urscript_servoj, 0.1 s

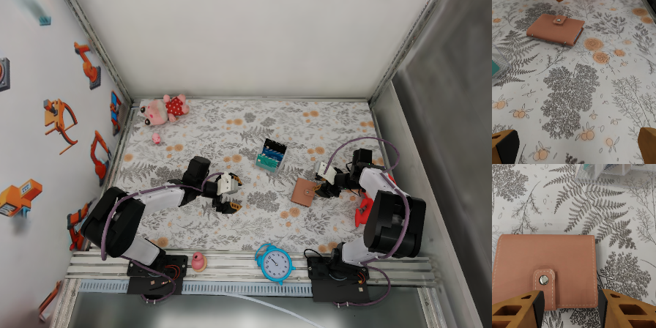R joints -13 89 47 -39 -42 -81, 288 -259 64, 26 62 -74, 94 -34 4, 38. L joints -30 89 36 4 49 42, 231 31 86, 2 -88 -47, -100 -2 0, 80. Camera -118 -12 946, 48 2 -87, 2 -100 -1
servoj([-0.2231, 1.5517, 0.8181, -0.6759, -0.7274, -1.4125]) # right
rq_move(152) # right
servoj([-0.5166, 1.5513, 0.6294, 0.0744, 0.8551, 0.7243]) # left
rq_move(35) # left

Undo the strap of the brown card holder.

servoj([-0.2156, 1.5631, 0.8226, -0.7140, -0.7611, -1.4054]) # right
rq_move(156) # right
servoj([-0.5188, 1.5561, 0.6197, 0.0794, 0.8647, 0.7180]) # left
rq_move(37) # left
